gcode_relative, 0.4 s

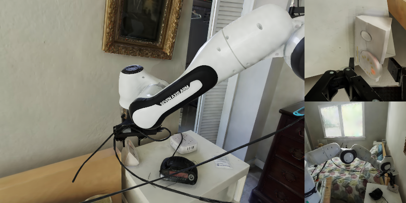R 812 1 71, 18 -23 -96, 75 66 -1, 59. Camera 431 538 492, 45 -83 -33, -88 -48 3

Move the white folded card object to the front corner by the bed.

G91 G1 X2.5 Y-3.1 Z-13.0 A0.0 B0.0 C0.0 S19.0
